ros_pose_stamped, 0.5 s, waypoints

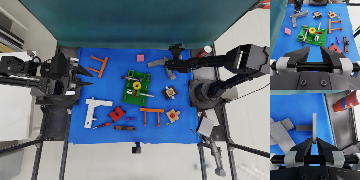R 193 -301 69, 37 -53 -77, -23 -85 48, 10. L 3 208 300, 3 -81 -58, -100 -3 -1, 28. Camera -147 15 801, 21 -2 -98, 2 -100 2
right_pose: {position: {x: 0.1926, y: -0.3012, z: 0.0687}, orientation: {x: 0.937, y: -0.060, z: 0.214, w: 0.267}}
right_gripper: {position: 0.0097}
left_pose: {position: {x: 0.0033, y: 0.2080, z: 0.3001}, orientation: {x: 0.635, y: -0.622, z: 0.332, w: 0.316}}
left_gripper: {position: 0.0281}

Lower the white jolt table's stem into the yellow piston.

right_pose: {position: {x: 0.2080, y: -0.2655, z: 0.1147}, orientation: {x: 0.954, y: 0.105, z: 0.225, w: 0.166}}
right_gripper: {position: 0.0000}
left_pose: {position: {x: 0.0033, y: 0.2080, z: 0.3001}, orientation: {x: 0.635, y: -0.621, z: 0.333, w: 0.316}}
left_gripper: {position: 0.0287}
